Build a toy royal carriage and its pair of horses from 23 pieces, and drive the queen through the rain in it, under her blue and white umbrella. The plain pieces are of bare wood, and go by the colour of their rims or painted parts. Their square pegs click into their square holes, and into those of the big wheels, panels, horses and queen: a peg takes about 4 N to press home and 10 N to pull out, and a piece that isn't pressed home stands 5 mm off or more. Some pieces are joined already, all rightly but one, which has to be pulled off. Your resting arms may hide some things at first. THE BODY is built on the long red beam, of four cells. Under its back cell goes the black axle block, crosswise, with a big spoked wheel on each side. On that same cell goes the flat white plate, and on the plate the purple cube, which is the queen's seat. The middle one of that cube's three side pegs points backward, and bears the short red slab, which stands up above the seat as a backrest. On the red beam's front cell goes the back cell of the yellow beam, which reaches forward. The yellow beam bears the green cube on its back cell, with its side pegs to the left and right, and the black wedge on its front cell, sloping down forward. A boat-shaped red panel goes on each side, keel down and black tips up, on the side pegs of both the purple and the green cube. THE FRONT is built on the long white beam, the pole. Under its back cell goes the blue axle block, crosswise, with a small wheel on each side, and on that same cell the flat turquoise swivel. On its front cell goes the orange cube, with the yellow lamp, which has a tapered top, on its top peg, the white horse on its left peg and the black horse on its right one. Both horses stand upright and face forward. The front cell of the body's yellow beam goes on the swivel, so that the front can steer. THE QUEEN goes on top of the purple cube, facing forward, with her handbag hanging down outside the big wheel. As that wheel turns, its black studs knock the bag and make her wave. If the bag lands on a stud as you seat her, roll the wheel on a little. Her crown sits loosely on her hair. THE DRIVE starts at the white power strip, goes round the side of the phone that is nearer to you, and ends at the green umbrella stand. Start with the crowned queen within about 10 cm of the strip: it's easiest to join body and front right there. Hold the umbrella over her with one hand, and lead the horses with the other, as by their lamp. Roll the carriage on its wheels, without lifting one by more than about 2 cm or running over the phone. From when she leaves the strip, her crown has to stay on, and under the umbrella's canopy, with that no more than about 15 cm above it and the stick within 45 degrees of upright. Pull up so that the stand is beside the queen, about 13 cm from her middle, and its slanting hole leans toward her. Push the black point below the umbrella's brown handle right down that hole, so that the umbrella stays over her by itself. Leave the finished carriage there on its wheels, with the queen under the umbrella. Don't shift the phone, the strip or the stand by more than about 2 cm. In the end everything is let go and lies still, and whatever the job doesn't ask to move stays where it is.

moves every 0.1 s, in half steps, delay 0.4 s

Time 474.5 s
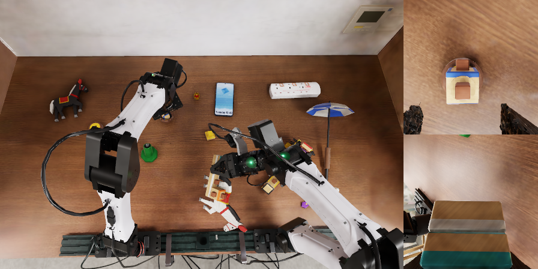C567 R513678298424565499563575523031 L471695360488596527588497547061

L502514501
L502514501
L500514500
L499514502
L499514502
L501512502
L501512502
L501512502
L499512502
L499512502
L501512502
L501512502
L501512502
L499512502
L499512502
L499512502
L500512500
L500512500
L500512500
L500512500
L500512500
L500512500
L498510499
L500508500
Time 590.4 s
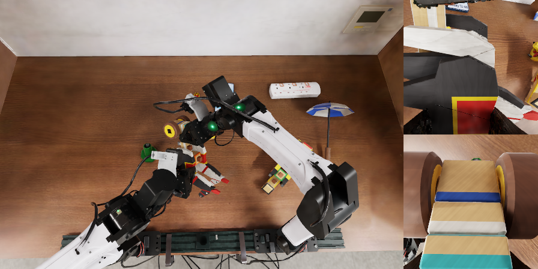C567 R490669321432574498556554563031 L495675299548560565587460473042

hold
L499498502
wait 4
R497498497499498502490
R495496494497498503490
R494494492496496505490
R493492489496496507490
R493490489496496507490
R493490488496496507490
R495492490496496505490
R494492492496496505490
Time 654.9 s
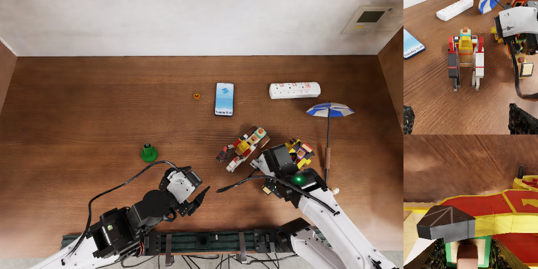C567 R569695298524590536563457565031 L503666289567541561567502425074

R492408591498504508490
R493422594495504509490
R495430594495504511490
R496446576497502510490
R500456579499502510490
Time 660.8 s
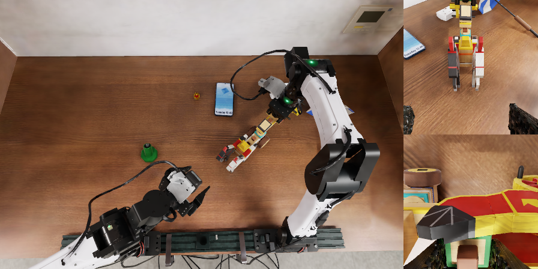C567 R568680349500599511573492568031 L503666289567541561567502425074

R499506502
hold
hold
R499496502
hold
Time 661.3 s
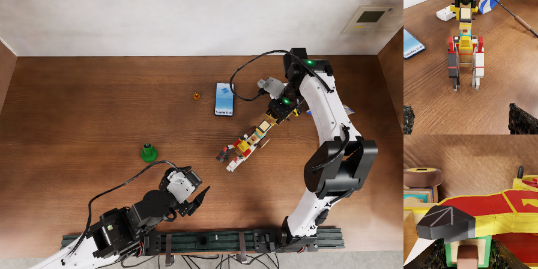C567 R568682349500600509573494568031 L503666289567541561567502425074

hold
hold
R501500498
R503502497499502498490
R503502497
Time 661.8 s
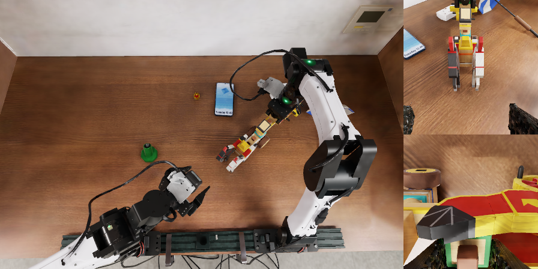C567 R568682349500600509573494568031 L503666289567541561567502425074

R503502497
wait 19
R501506498
R500512500496500501490
R499512502
R499514502
R499512504
R499514504496500501490
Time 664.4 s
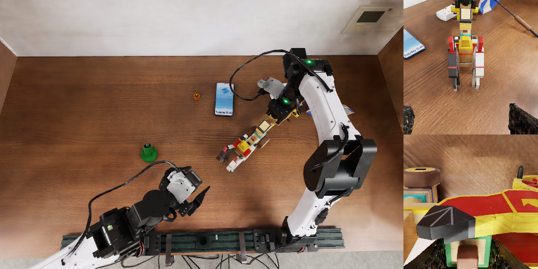C567 R568682349501600508574494567031 L503666289567541561567502425074

R499516504
R499516504
R499516504
R499516504
R499516504
R499516504
R499514504
R499514504
R501510502
R502494501
R502494501
R502494501
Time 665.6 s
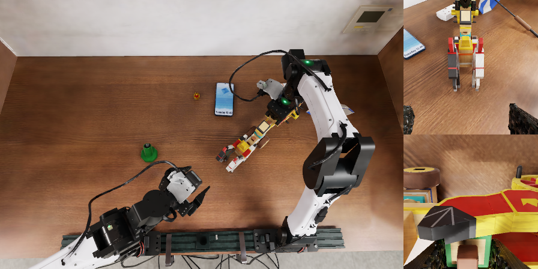C567 R568685349501600505574496567031 L503666289567541561567502425074

R502494501
R502494501
R502494501
R502494501
R502494501
R502494501
R502494501
R502504501501500498490
R504512501499500498490
R506518502497500497490
R508522502495500494490
R510528503495500494490
R512532503493500494490
R512534501493500494490
R510538501492500493490
R510538501492500493490
R510538501492500493490
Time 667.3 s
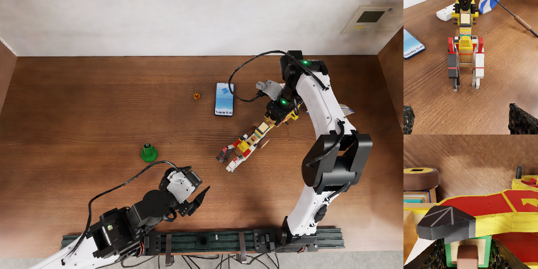C567 R568686349501600505574496567031 L503666289567541561567502425074

R510538501492500493490
R510538501492500493490
R506530500493500496490
R505524497492500498490
R503520497494500498490
R501514498
R501516498
R501516498
R501516498
R501516498
R501516498
R501516498
R501516498
R501514498
R501514498
R501514498
R501514498
R501514496
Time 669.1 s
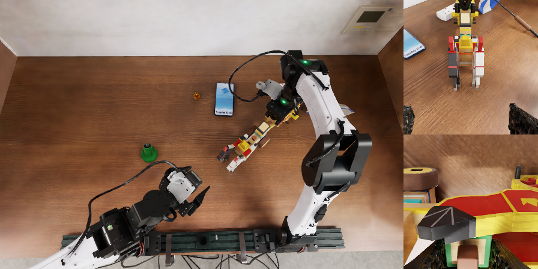C567 R568686349502600505574496567031 L503666289567541561567502425074

R501514496
R501508498498500499533
R500500500500500500533
R498500499500500500525
R494492500
R494490500
R494490500
R492490500
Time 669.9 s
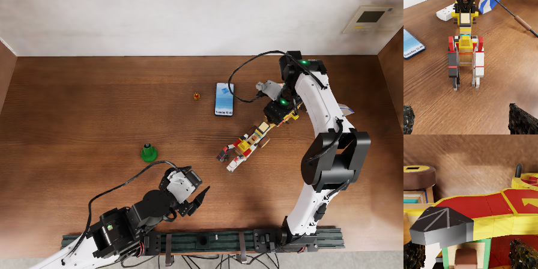C567 R569687349504600503574495567062 L503666289567541561567502425074

R492490500
R492490500503500505500
R492490500503500505500
R492490500503500505500
R492490500503500505500
R492490500503500505500
R492490500
R494490500
R494464498512500503500
R492438498518500503500
R511422483517512505500
R533418466513524506500
R552440459506536508500
R565466463502544507500
R567486464498548508500
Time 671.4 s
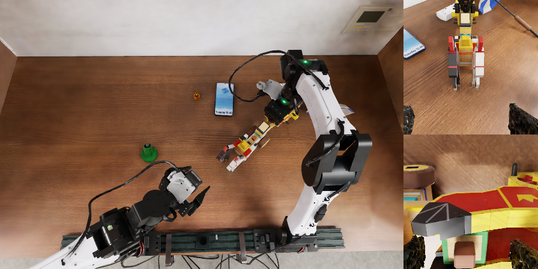C567 R569684349504600506574493567062 L503666289567541561567502425074

R562496458493550508500
R559500455491550510500
R557498454493550508500
R555500454495550509500
R552500451493552508500
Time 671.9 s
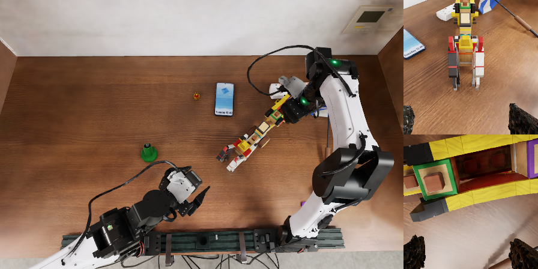C567 R581676343502600507588495547062 L503666289567541561567502425074

R550500450493552508500
R548502452493552508500
R546502451495552509500
R543502448495550509500
R541504447494550507500
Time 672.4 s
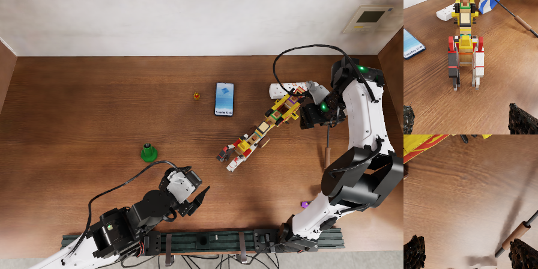C567 R594678335499600500599501516062 L503666289567541561567502425074

R539504447494550507500
R537506444493552508500
R535506444493552508500
R532506443493552508500
R527506443494550507500
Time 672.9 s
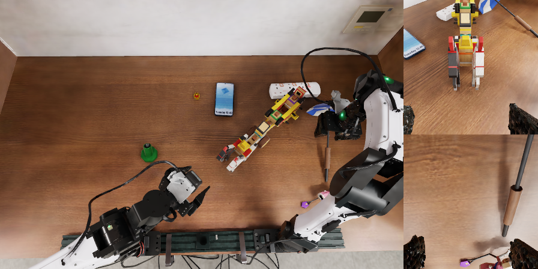C567 R605681327494600495598505482062 L503666289567541561567502425074

R526508441494550507500
R526508441494550507500
R524510440494550507500
R521512442494550507500
R518514441493550508500
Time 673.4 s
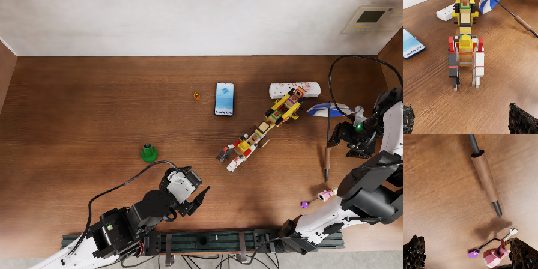C567 R614684316487599492587508451062 L503666289567541561567502425074

R518516441496552507500
R514520439496550507500
R509520442496546505500
R502514457497534503500
R498514466499526502500
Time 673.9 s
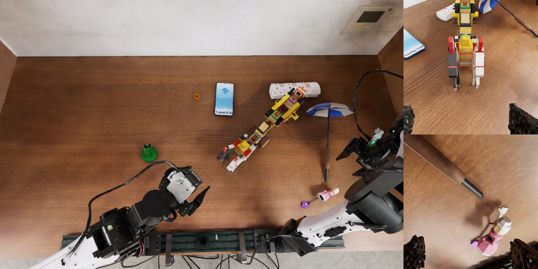C567 R620688304478597491565508425062 L503666289567541561567502425074

R494514471500518500500
R492514471499516502500
R493510475500512500500
R495506482502510501500
R493506488502506499500
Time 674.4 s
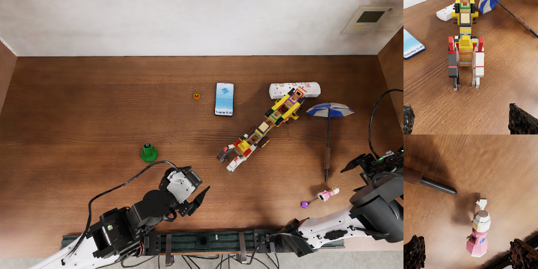C567 R622693294472596493544507411062 L503666289567541561567502425074

R492508491
R488510492
R487510494
R489506495
R493500496
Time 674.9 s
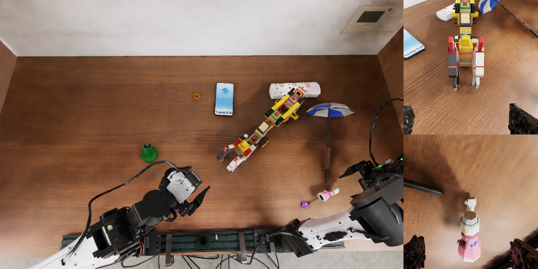C567 R621697290470595494539506408062 L503666289567541561567502425074

R494496498
R496494499
R496494499
R496494499
R496494499
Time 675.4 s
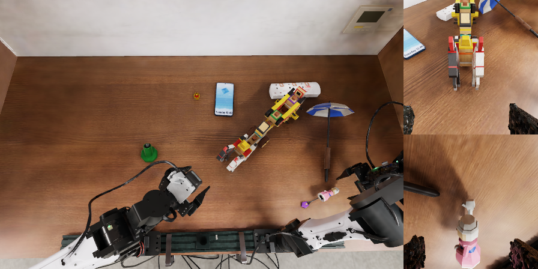C567 R620699290470595494539506408062 L503666289567541561567502425074

R496494499
R496496499
hold
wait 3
R492516498493498504484
R486528498486498506484
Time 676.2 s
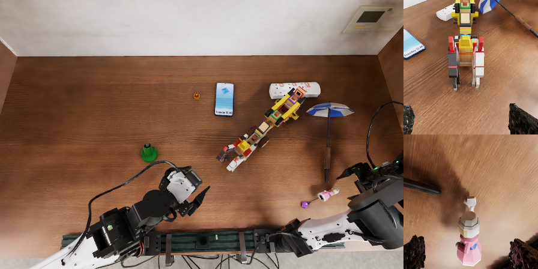C567 R620698290471596495538507408062 L503666289567541561567502425074

R484534497483496508492
R483538495482496511500
R486538492481496513500
R488536490484496512500
R490532491484496512500
R492526491487496509500
